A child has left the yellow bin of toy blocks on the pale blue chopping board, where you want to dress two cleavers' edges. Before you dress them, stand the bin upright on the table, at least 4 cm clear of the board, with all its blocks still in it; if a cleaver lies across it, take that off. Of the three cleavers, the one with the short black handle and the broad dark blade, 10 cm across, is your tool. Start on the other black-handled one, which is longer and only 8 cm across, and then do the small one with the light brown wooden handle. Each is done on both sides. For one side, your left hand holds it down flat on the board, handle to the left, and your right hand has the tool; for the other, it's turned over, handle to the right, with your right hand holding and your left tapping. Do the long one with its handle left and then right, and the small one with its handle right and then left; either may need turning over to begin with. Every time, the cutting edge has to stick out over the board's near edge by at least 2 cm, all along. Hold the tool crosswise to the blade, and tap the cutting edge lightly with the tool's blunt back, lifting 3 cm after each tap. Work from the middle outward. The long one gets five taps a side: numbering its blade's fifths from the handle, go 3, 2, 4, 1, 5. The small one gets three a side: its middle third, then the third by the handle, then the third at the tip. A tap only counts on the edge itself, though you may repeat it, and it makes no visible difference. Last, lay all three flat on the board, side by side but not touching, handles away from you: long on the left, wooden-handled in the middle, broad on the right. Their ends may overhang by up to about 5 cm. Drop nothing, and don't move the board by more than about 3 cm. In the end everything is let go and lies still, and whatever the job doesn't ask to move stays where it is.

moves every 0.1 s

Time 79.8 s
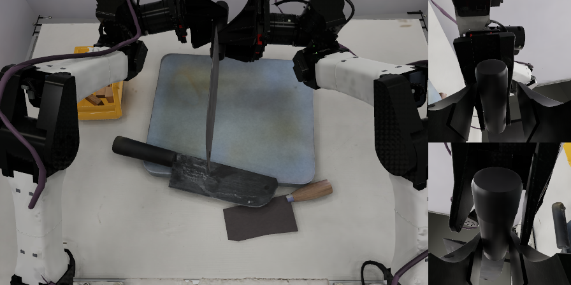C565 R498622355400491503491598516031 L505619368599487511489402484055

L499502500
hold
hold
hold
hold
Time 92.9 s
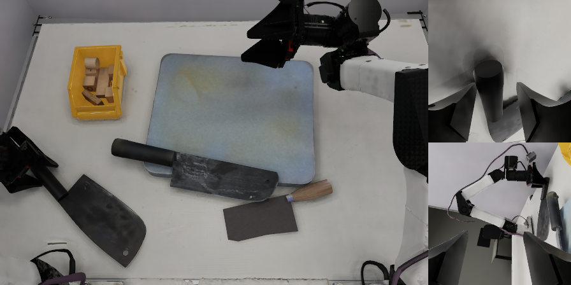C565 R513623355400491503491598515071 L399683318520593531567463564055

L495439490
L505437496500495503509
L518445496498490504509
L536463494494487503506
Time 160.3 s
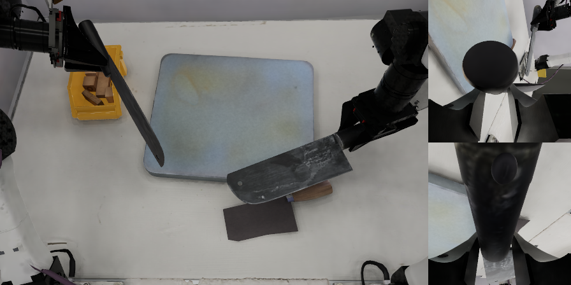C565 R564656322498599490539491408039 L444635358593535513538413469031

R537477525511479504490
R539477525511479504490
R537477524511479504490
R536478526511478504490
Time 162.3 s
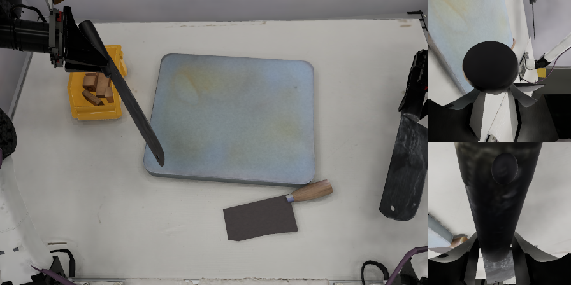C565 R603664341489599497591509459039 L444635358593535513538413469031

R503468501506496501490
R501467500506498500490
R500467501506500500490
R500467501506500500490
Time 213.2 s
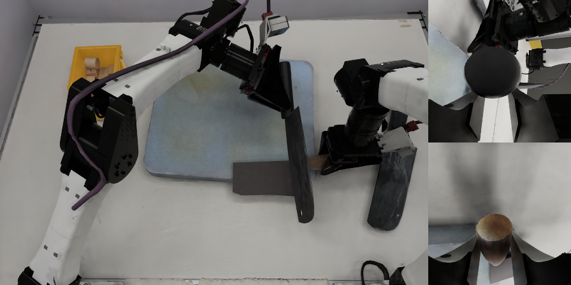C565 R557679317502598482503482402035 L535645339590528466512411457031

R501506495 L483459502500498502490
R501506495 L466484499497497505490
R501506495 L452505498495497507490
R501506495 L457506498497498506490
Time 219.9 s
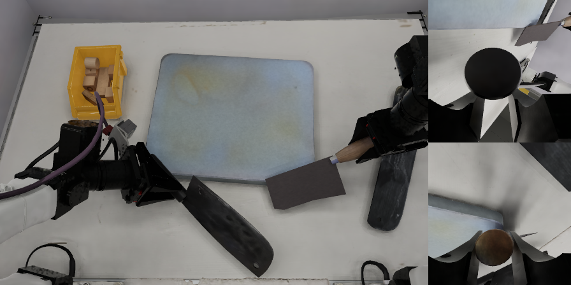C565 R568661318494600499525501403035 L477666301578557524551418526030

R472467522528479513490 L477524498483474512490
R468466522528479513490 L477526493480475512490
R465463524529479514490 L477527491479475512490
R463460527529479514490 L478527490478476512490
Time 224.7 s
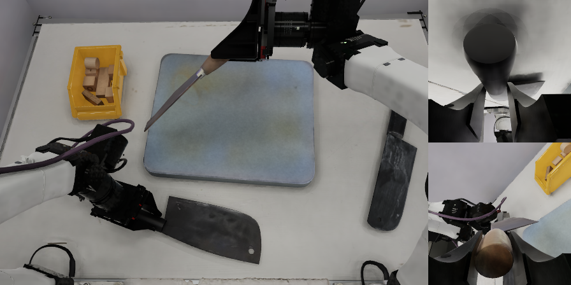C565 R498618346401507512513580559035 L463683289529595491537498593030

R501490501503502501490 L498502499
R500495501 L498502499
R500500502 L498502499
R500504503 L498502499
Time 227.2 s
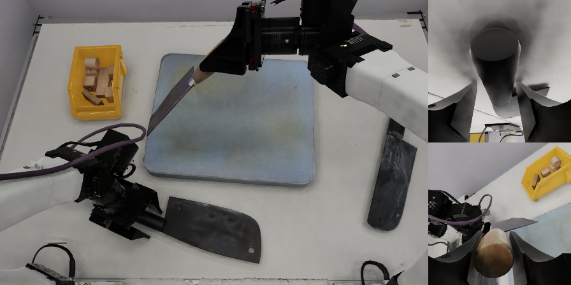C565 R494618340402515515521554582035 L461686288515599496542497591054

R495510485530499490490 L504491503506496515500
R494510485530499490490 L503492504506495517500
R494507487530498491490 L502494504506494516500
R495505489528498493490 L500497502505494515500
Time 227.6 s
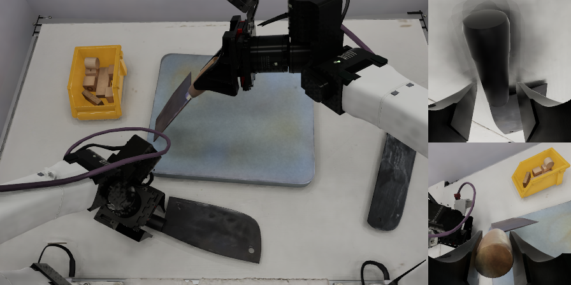C565 R491623335404521517524535591035 L463685289501600504544496590054

R497503492525498494490 L498499500503494513500
R499501494522499495490 L499498500502494509500
R499499495521499496490 L501497501501495505500
R498498494520499497490 L501497500499495502500
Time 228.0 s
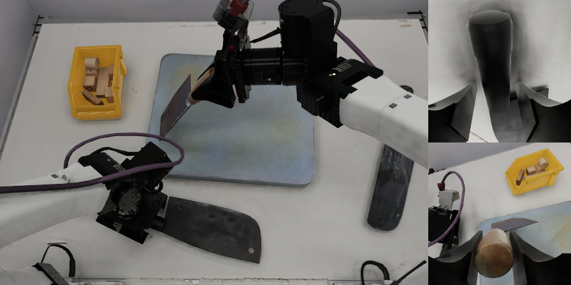C565 R490627333405525520524518595035 L462686289490599509542496590054

R497497494519498497490 L501498500499496501500
R497495495518498498490 L501499500498496501500
R498492498516498500490 L501499500498497500500
R500490499513499501490 L501499500498497500500
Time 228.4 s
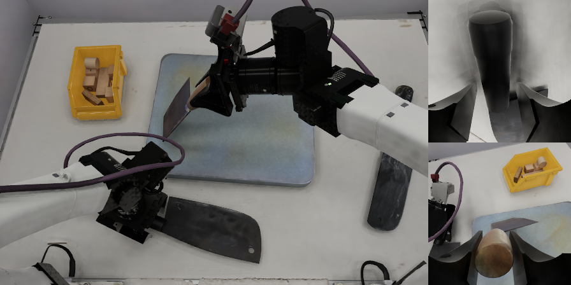C565 R489630331406528521524509597035 L462686289489599509542497591054

R500488500511499502490 L501499499499497500500
R500486500510499503490 L501499498498497501500
R499485500510498503490 L501499498498497501500
R499485499510498503490 L500499499498497500500
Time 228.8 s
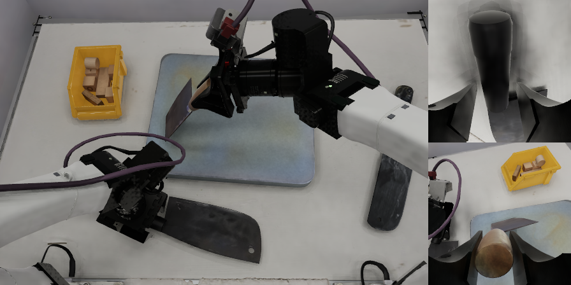C565 R490630331407528522524507597035 L462686289488599508541497591054

R498485500509498503490
R498487500507499503490
R498493501504499502490 L501499498
L501499498
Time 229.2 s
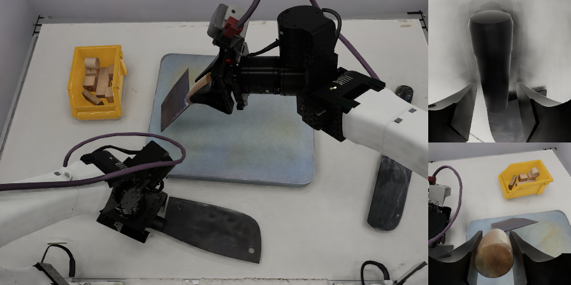C565 R489626331405524523523500597035 L462686289488599508540497592054

R500503500 L501499498
R500504500
R500504500
R500504500
R500504500
R500504500
R500504500
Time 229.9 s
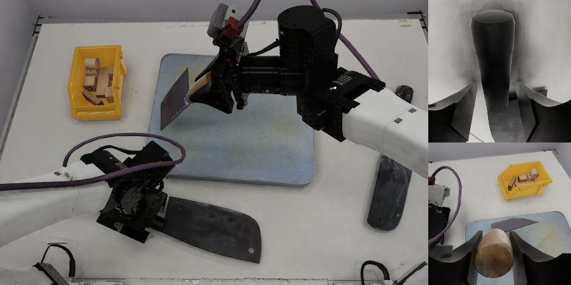C565 R489625331405523523523500597035 L462686289488599507539498592054

R500504500
R500504499
R500503499
R499504499
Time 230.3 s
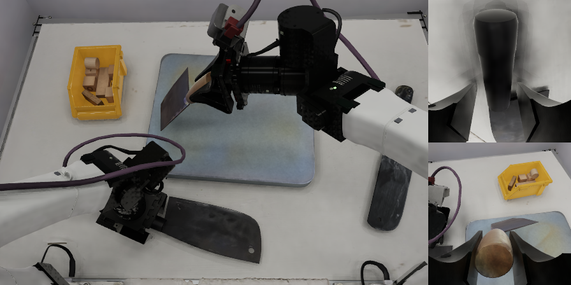C565 R489625331405523522523500597035 L462686288488599506539499592054

R500504499
R500504499 L501500502
R500511502 L501499502501500500492
R500519504 L501499503501500500492
R500525504 L501499503501500500494
R499527503500500499490 L500500503
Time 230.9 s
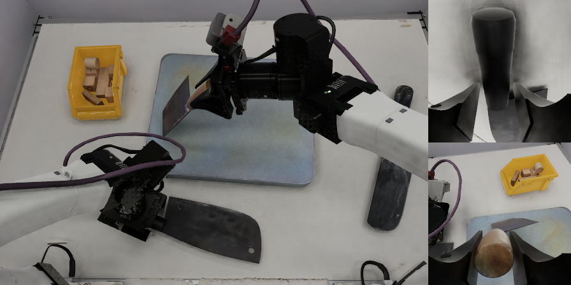C565 R489632331406526521522503597035 L462686289489599507539498592047

R502521502502500498490
R504514503503500498490
R512511502504500496490 L500500501500500500460
R521517500502500493490 L500500501500500500460
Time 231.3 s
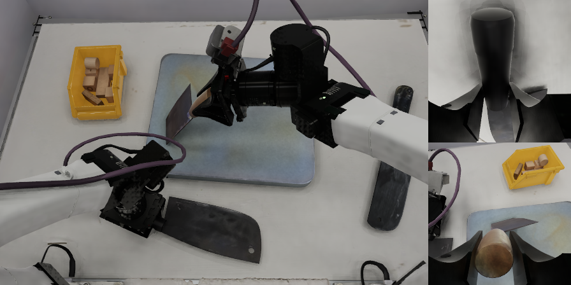C565 R490636330406527519521502598035 L462686289489599507539498592032

R530526498501501490490 L500500501500500500467
R537534497499503486490 L500500500500500500470
R541542495497504482490 L500500500500500501470
R541548494496503481490 L500500500500500500470
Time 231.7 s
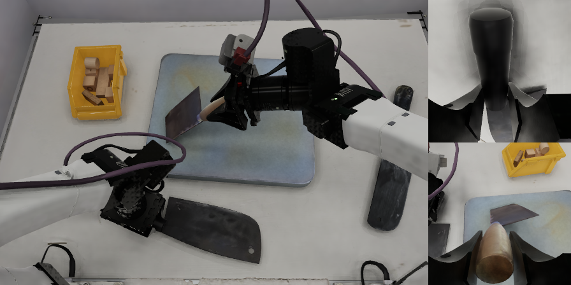C565 R497641329407533519520500598035 L463686289489599507539498592031

R540554493496503480490
R540559491495503479490
R537560490494503479490
R534559490494503479490
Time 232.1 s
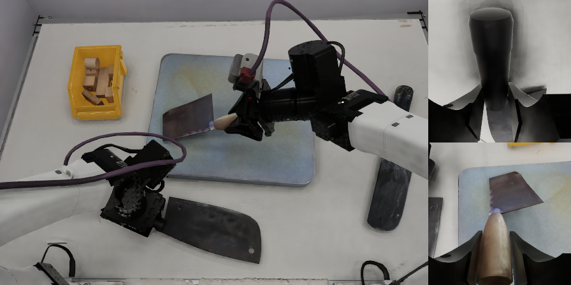C565 R505652328413545519520498598035 L463686289489599507539498592031

R530559492494503479490
R526558492493503480490
R523550493493503483490
R521543492494502485490
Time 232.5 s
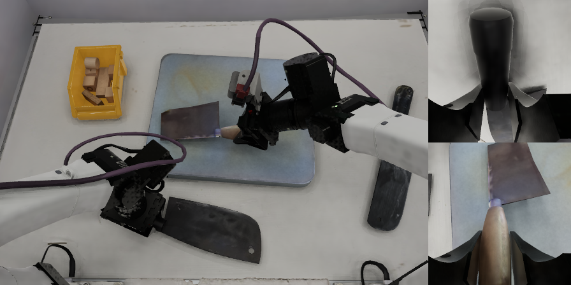C565 R509663328419555518521498598035 L463686289489599507539498592031

R519537492495502486490
R517534493495502487490
R516531492495502488490
R515530493495502489490
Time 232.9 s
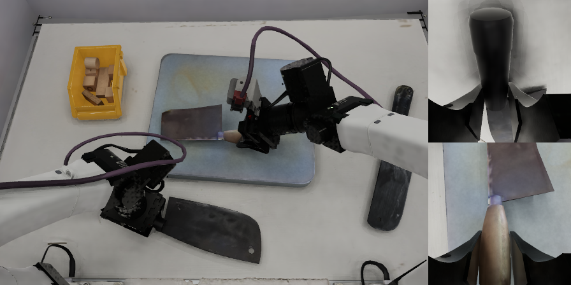C565 R511667328421559518521498598035 L463686289489599507539498592031

R515528493495502490490
R514528493495502490490
R514527492495502491490
R513526492496502492490
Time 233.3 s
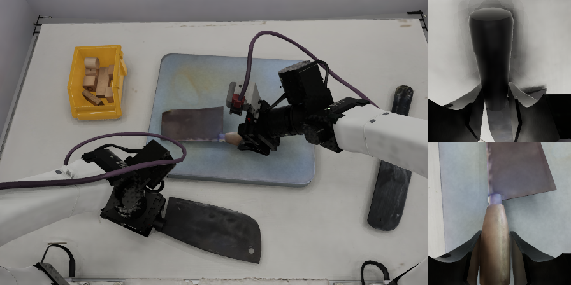C565 R512671328423561518521499598035 L463686289489599507539498592031

R513525493496502492490
R512522493496502493490
R511519494497501493490
R510516494497501494490
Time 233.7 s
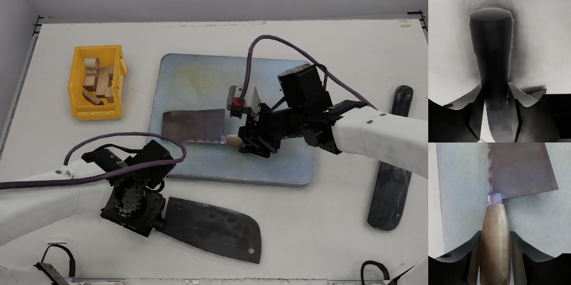C565 R512673327424562517522499598035 L463686289489599507539498592031

R510515494497501494490
R510515494497501494490
R510515494497501494490
R509514494497501494490
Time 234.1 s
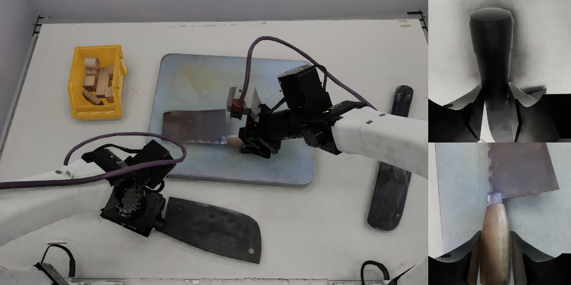C565 R513674327425563518522499598035 L463686289489599507539498592031

R508512494497501495490
R506508495497501496490
R504505496497501498490
R502502497
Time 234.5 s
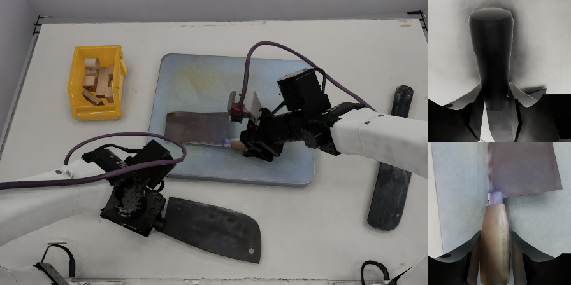C565 R515677326428567517523500597035 L463686289489599507539498592031

R500501498
R499499498
R498498499
R498498499
R498498499
R498498500
R499498500
R499498500
R498498500
R498498499
R498503500
R499507500
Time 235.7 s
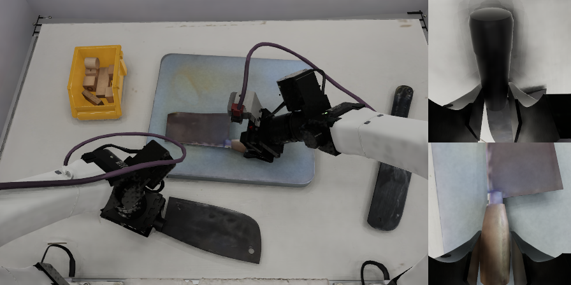C565 R515677326428567517523501597035 L463686289489599507539498592031

R499508500
R498507500
R498504500501499501522
R498504500501499501522
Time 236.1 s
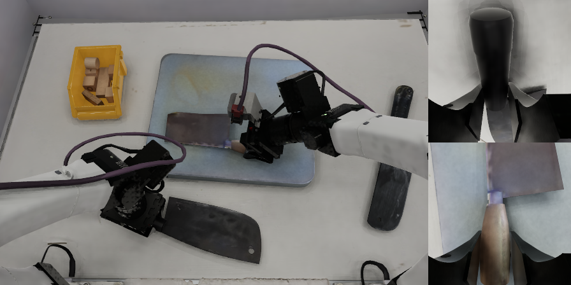C565 R515678326428567517523500597045 L463686289489599507539498592031

R499504500500499500521
R500505500
R500505500
R500504500
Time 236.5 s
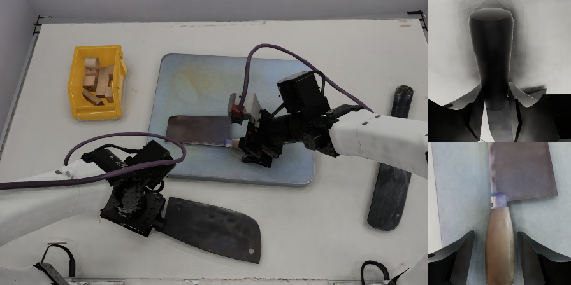C565 R514678326427566516522500598056 L463686289489599507539498592031

R501504500
R507494499 L503486506505503506490
R512484498 L507471512509507512490
R518468495 L511457519514510516490
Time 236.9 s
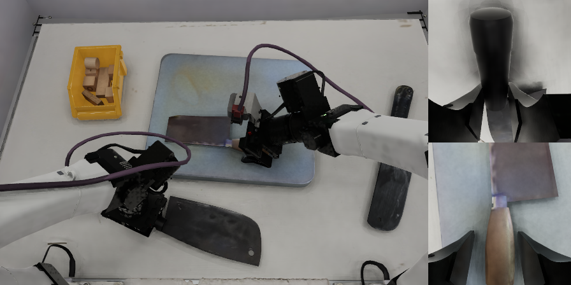C565 R515678325427566515522501598056 L464683290484598511544497590031

R524452494 L515449524517512517490
R522447499501504504500 L517449526519511515490
R514447505503506511500 L516452525520510514490
R506462503503505511500 L508465519515507511490
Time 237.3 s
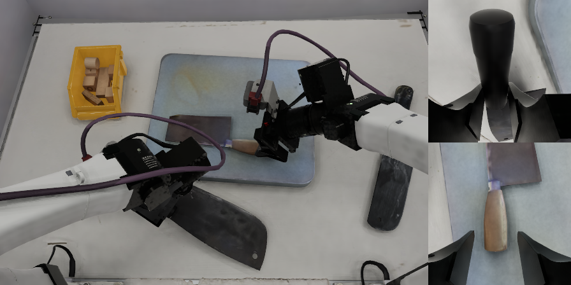C565 R522667325427565519526502596056 L471670295476592530557489581031

R504471500500505512500 L510466520516508510490
R503473498498506514500 L513465522518510509490
R504467500499508517500 L519460524522514508490
R504459503501509520500 L524459526525517505490
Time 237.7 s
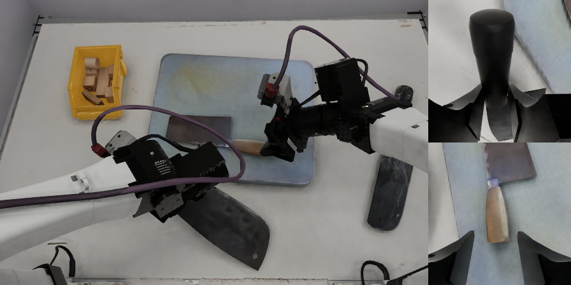C565 R524665324422559521533509594056 L475663297475587543567483573031

R502455503502508521500 L523460527525518503490
R501454503501506521500 L524459528526519501490
R500454501501505521500 L526456529527521498490
R500454499500504521500 L528455528528521496490
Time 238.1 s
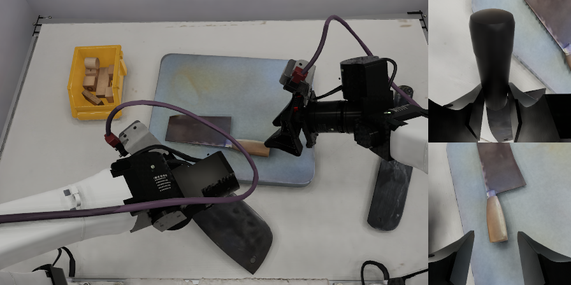C565 R526657325416547527539517591056 L480657300483579560580476555031

R500454496500503521500 L529457527528521493490
R500453496500502520500 L531458525528521492490
R500452495501502520500 L533457525527521490490
R500453494500501519500 L534455525527521489490
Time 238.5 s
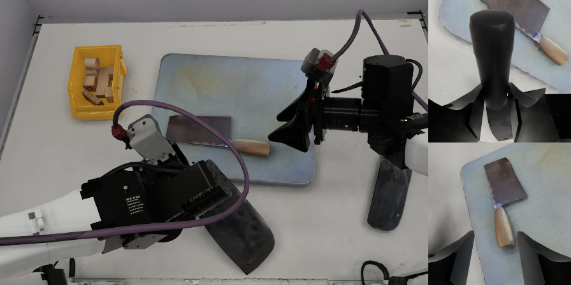C565 R527649324411533530539526588056 L485652302502569572589465531031

R499453492500500519500 L534452524527521488490
R499452492500499518500 L534449523527521486490
R499453490500498518500 L534447521526521485490
R499453488500498517500 L535446519524522483490
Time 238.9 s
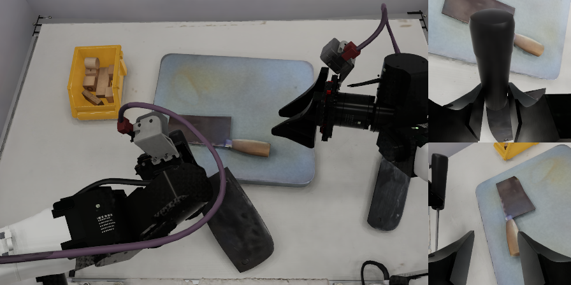C565 R527640323407520530535535587056 L489647304522557579591459505031

R498453487501497517500 L535444517523523481490
R498453486501497516500 L535441517522524479490
R497454486501496515500 L534437515522525478490
R497455486500496515500 L536433513522526476490
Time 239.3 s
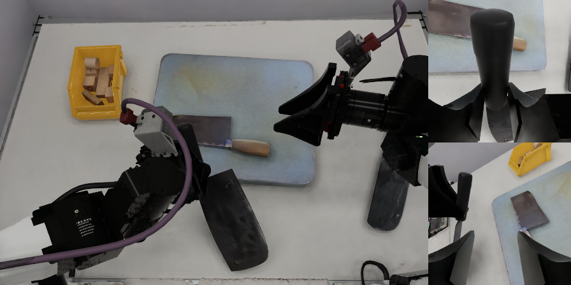C565 R525631320404508527528543586056 L491645305541550577588455483031

R498463489502497511500 L534436511520520477490
R497465488501497510500 L534432510520521475490
R499472491502498507500 L532434509518515476490
R497470489502498508500 L530430509519518473490
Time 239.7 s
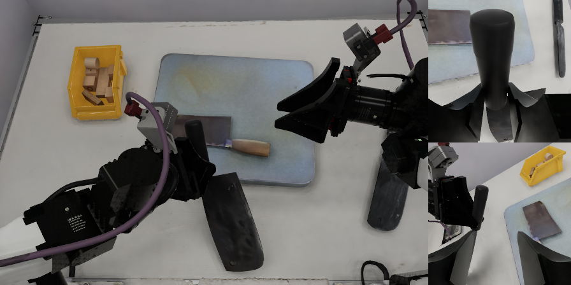C565 R524625318403500524521547586056 L494643305555545570581452467031

R498476491502498506500 L527431509518513475490
R499480493503499505500 L526432509517511475490
R497477491502498506500 L527427507519514474490
R497481492502499505500 L526429508518512474490
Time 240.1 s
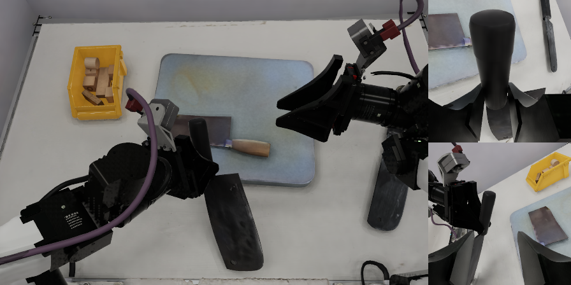C565 R524621317403496522518548586056 L496642305562542566577450460031

R498484494502500504500 L523431508517510476490
R496482492501499505500 L523427507519514474490
R496484493500499504500 L523428506519512475490
R496486494501499504500 L521429507518510476490
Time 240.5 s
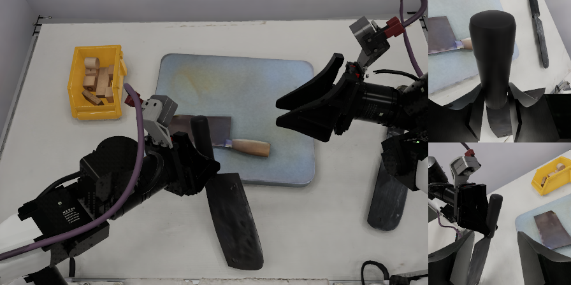C565 R523618315402493520514549586056 L496641306569538562570446454031

R498490496 L521430506518507478490
R496486494500499504500 L522426505519513475490
R496488494500499504500 L521427506519512475490
R496490495500499503500 L520428506519511476490
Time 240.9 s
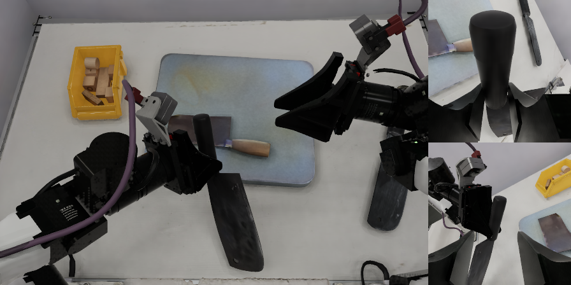C565 R522616314402491518511550586056 L498639306574534558565443449031

R494486493500498505500 L520427505520514475490
R491483490499497506500 L521426502521520474490
R492484491499497506500 L519428502520518475490
R491482491499497506500 L519427500522521474490
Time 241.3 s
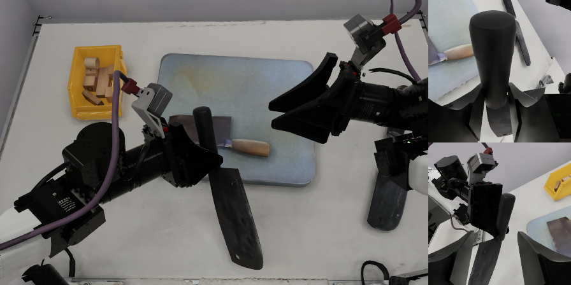C565 R520614312402488515507551586056 L498636307581527552556440444031

R490482491499497507500 L519427496522525474490
R488481490499496507500 L518427494523528473490
R490482492500497506500 L515430495522524476490
R492482495500498506500 L514430492522523476490
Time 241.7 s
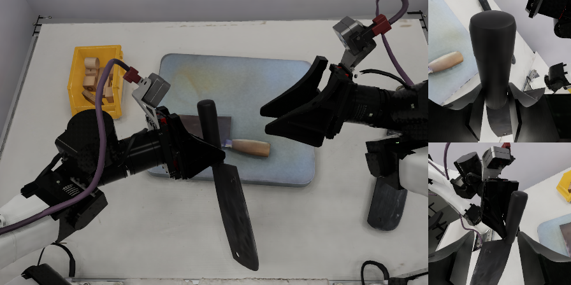C565 R517613309402485509499554584056 L500632307591515538538436433031

R493482496500499506500 L513431489521523477490
R492482496501499506500 L511432490520522477490
R493482497501499505500 L508436492519519479490
R495482500502501505500 L506436492519519479490
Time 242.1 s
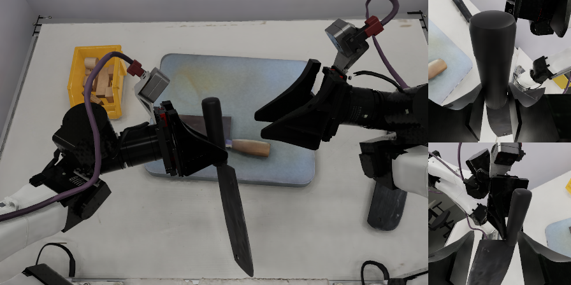C565 R515612307402483505495556582056 L502628306597505524522435427031

R497482502502502504500 L505435491520521479490
R498482504503503504500 L504436492520521480490
R498483504503503504500 L503439493520517482490
R499483504503503504500 L503441493519512484490
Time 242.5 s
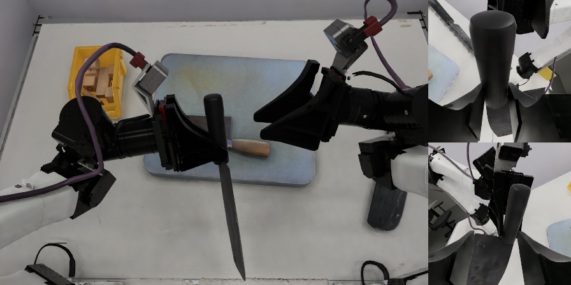C565 R515612306402483505494557582056 L502625305599497512507434425031

R499483504503503504500 L502445493519508486490
R499484504503503504500 L502450496517505488490
R499486504503503503500 L502455499515504490490
R500491502502502502500 L501457501514503490490
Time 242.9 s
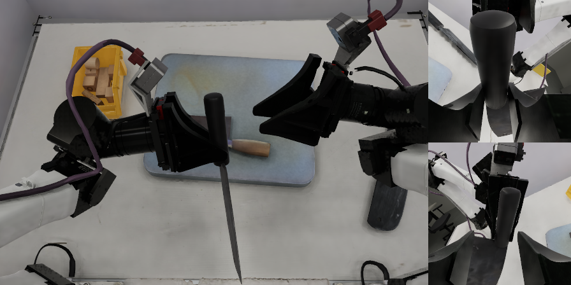C565 R514609308402480506494555583056 L502620303599491506499437422031

R500494500 L501460501514502491490
R501497499 L500470501512500492490
R501498498 L499481500509499495490
L499489500506499497490
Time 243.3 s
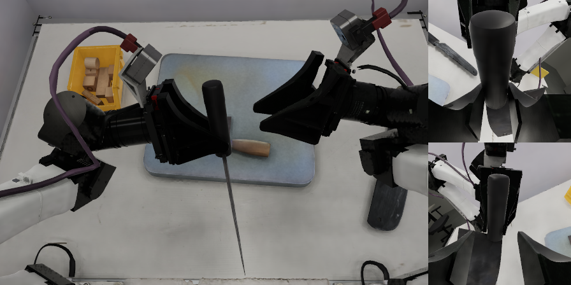C565 R514608308402479507494554584056 L503613303599485503494444417031

L499493501504499498490
L499494501503499498490
R500502500 L499496501
R500502500 L500497501
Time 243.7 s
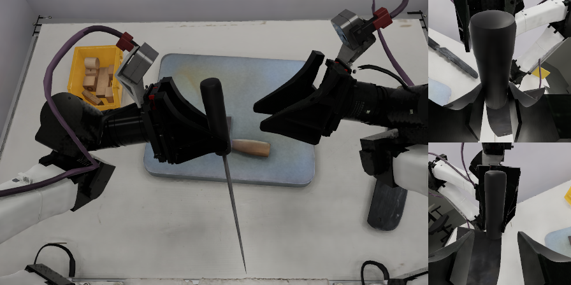C565 R514608308402479507494554584056 L503612303599483502493447416031

hold
R500502500
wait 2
R486496501500499497500
R474491501500499495500
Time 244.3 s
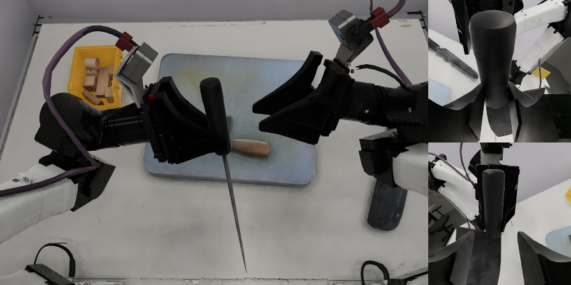C565 R513607307402481506494555583056 L502611303599483502493447415031

R471489501501499495500
R472490504502501496500
R477498509500503496500
R478502510499503496500
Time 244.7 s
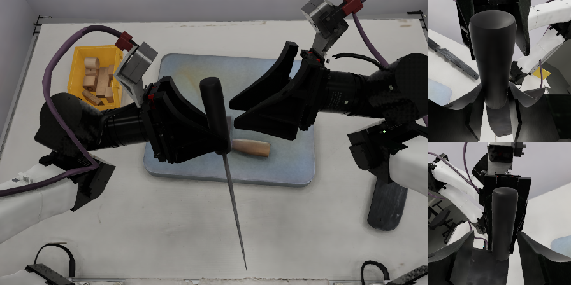C565 R504603306401484503493554584056 L502611303598483503493447415031

R480501509500502496500
R484502508500502497500
R486504508500502498500
R488506508
